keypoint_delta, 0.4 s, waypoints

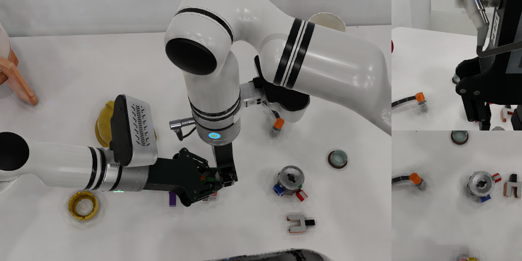R 43 628 232, 10 99 -5, 20 -6 -98, 28. L 30 664 228, 81 57 12, 19 -7 -98, 16. Camera 775, 0 90 43, 100 0 0

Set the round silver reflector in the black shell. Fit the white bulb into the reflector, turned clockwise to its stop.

R502511500500500495498501503 L500500500497501514503499485
